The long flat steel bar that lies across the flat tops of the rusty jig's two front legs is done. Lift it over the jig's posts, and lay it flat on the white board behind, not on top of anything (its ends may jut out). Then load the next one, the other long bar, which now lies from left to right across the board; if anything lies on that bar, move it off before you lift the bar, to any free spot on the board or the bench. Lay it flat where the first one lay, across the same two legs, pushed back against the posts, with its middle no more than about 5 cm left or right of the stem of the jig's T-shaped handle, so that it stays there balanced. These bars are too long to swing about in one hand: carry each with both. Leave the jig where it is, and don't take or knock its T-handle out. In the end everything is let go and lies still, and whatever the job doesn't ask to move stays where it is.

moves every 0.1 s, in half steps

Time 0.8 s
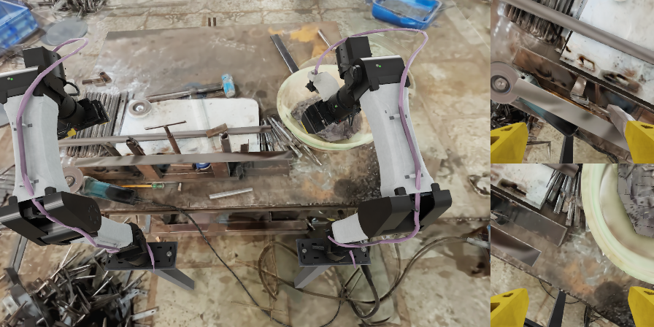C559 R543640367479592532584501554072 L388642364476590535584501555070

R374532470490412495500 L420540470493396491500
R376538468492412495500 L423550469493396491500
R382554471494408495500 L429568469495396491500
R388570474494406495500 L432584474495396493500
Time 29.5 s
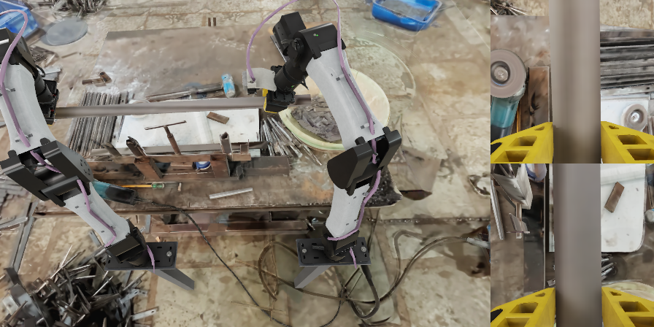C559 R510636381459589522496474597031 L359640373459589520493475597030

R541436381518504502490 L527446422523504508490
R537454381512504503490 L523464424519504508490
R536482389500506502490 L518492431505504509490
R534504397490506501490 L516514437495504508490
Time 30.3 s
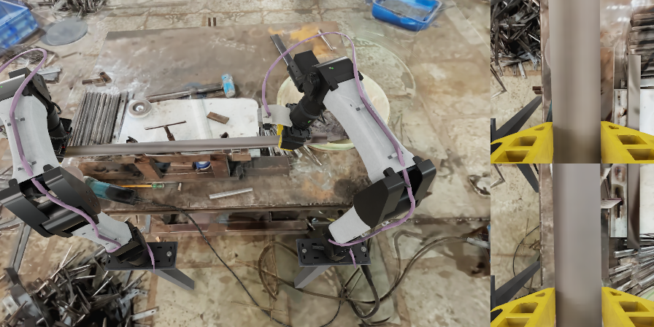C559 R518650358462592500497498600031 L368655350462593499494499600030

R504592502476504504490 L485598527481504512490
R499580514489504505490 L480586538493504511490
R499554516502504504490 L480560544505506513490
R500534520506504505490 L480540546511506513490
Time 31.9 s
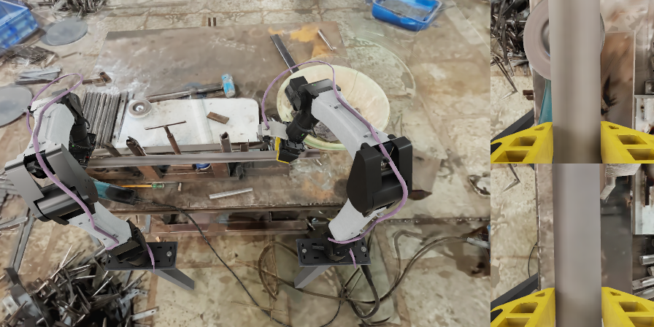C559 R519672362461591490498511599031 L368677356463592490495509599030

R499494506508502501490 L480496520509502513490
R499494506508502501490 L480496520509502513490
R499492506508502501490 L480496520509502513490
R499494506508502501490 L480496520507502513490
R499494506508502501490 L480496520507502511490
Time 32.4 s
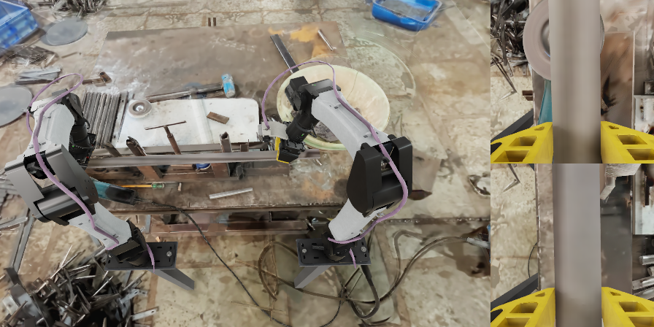C559 R519672362461591490498511599031 L368677356462592490495508600030

R499494506508502501490 L480496520507502511490
R500492504508502501490 L480496524507502511490
R500492504508502501490 L481496528507502511490
R500492502508502501490 L481494530507502511490
R500490502508502501490 L481494534507502511490
R500492502508502501490 L481494534507502511490
R500492502508502501490 L481494532507502511490
R500492504510502501490 L481494530507502511490
R500492504510502501490 L481494530507502511490
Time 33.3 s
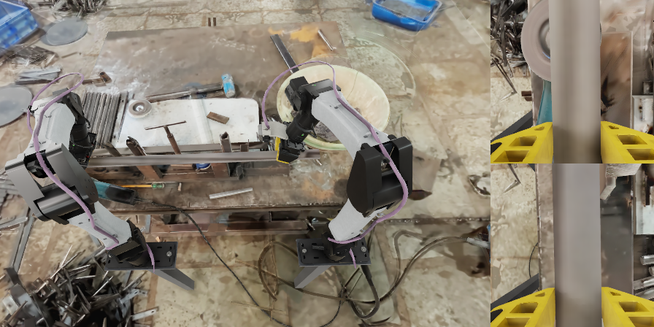C559 R519672362461591489499511599031 L368677357462592490496509600030

R502492504510500499490 L481494528507502511490
R501492506510500499490 L482494524509500511490
R499490506510500499490 L482494518509500509490
R499490506510498501490 L482494518509500509490
R499490506510498501490 L482494518509500509490
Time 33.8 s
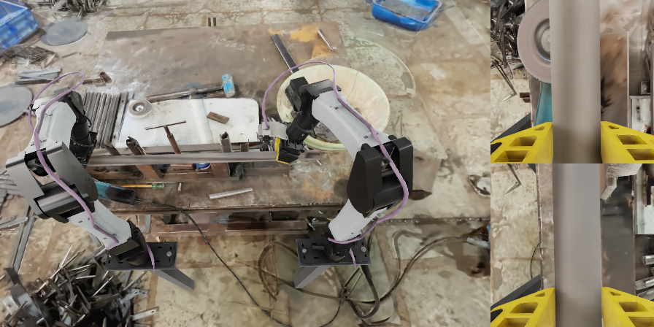C559 R519672361460591489500512599031 L368677358461592490496509600030

R499490506512498501534 L482494518509500509534
R499492506512498499534 L482494518509500509534
R499490506510498499529 L485496515507498507529
R494484499508498503500 L507504487494498495500
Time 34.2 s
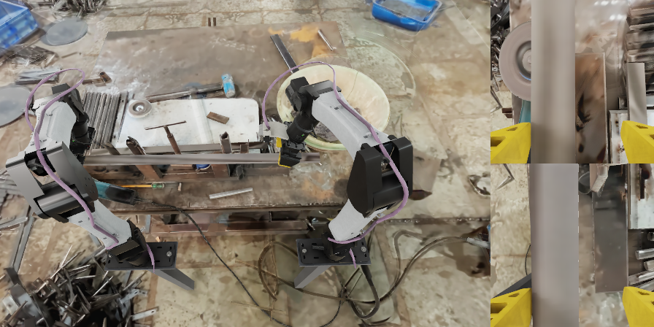C559 R520673363463592492500509600063 L364675363454589498496501600063

R490482495506498505500 L516506479491498491500
R492482495506498505500 L518506478491500489500
R494484497504500504500 L516506477491498489500
R494470495 L516490479491500491500
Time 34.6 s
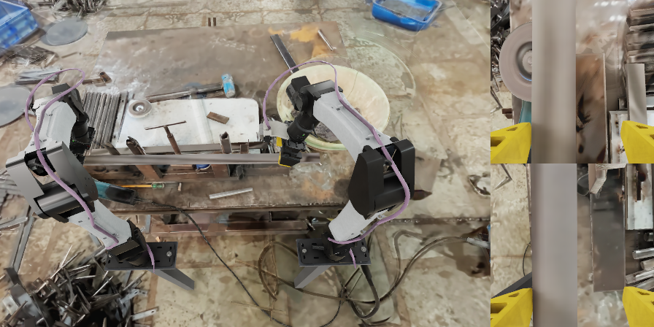C559 R520671363462592494500507600064 L364675363454589497496501600063

R494460495 L516472481493500491500
R495434493502500504500 L512446481495500493500
R497416488 L508430477497500494500
R502420476502500502500 L505434468499500492500
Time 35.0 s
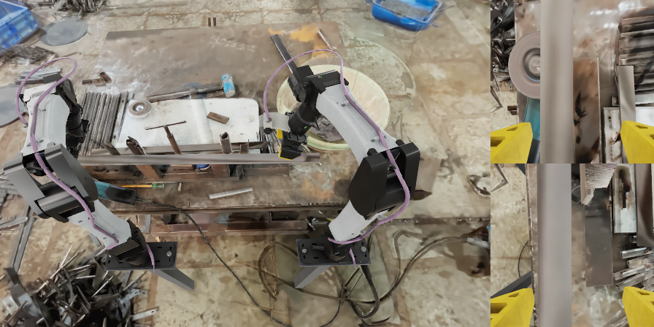C559 R519662365461592498500502600064 L363665363454589499496499600063

R505430464500500500500 L500444458499500492500
R508452461500500500500 L498460454499500492500
R507462465 L502464456501502492500
R506476476498500498500 L505468466503504494500
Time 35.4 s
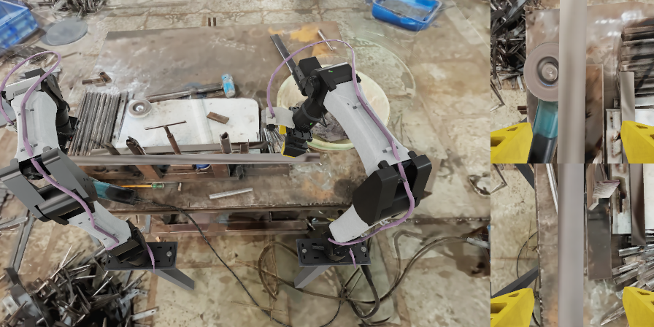C559 R520653360460592501499499600064 L361660359455589499495499600063

R503482484 L508474475505504494500
R501490490 L510482481502504496500
R501494492 L512488483
R501494494 L511490485
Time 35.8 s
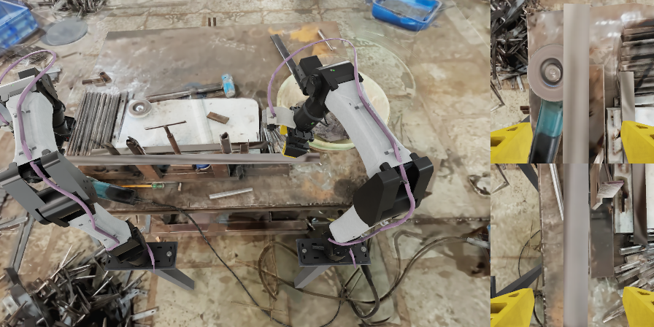C559 R521652359460592500499500600064 L361658358456590500496498600063

R500494496 L511490485
R500494496 L511490485
R498494496 L511490485
R498496498 L509492487
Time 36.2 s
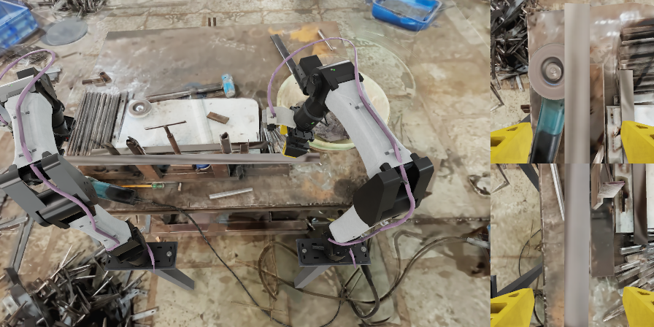C559 R521652359461592500499500600064 L361657358456590501496497600063

L507496491
L503504494
L500506498
L500504500
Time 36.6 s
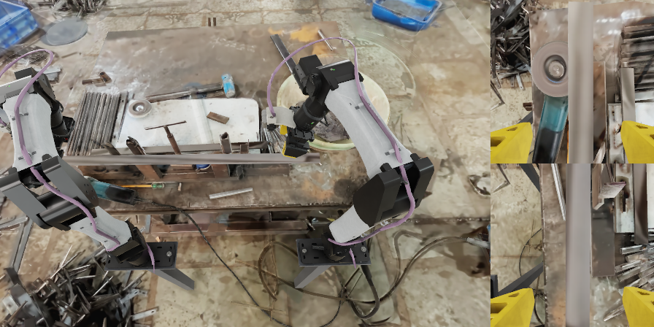C559 R521652359461592500499500600064 L362656357457590501496497600063

L500504500
L500504500
L500504500
L500504502
L500504502
hold
L500504500
hold
L500504500
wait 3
R497520506502500502500
R495540514500502504500
R495574516
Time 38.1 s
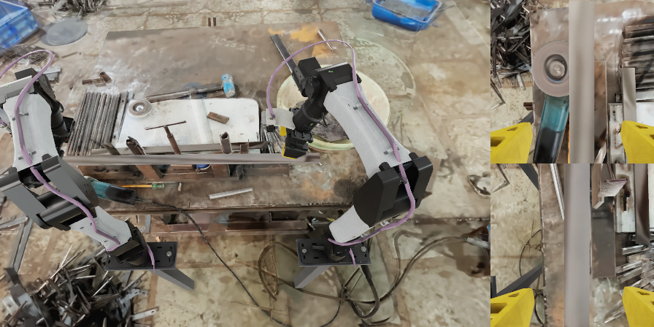C559 R520653359461592500499500600064 L362657356457590501496497600063

R494592520495502506500
R492586517497502508500
R492570519501500508500
R492550521503500508500
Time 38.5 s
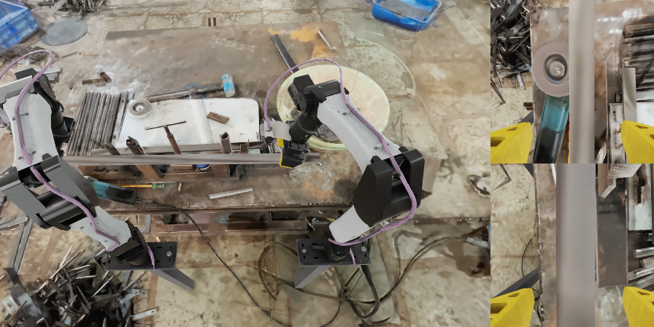C559 R520668360462592496500504600064 L362657356457590501496497600063

R494538522501500508500
R494526520499500508500
R496520518497500506500
R497516512497500506500
